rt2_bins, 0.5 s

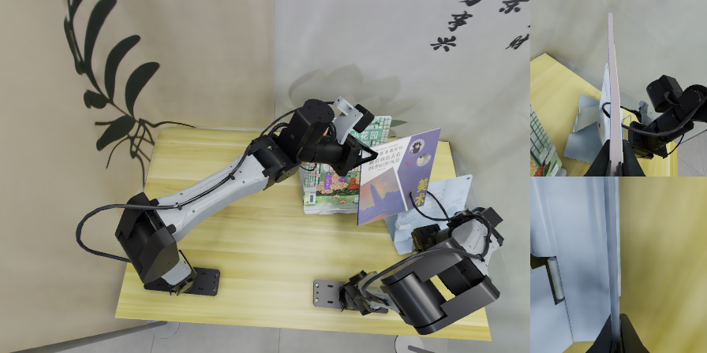R 134 -410 39, 0 1 -100, -96 -29 -1, 3. L 275 -193 312, 16 -95 -29, -79 -29 54, 5. Camera -34 13 863, 39 2 -92, 9 -100 2

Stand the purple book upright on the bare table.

0 159 128 130 129 129 104 255 117 151 132 130 124 130 255
